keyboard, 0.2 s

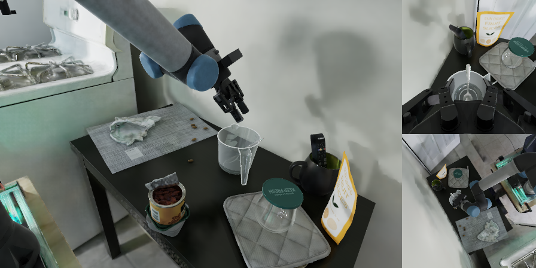R 132 302 601, 60 75 -29, -42 -1 -91, 53. Camera 503, 3 54 84, 100 -5 0

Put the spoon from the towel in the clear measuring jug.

> r1 w1 z32
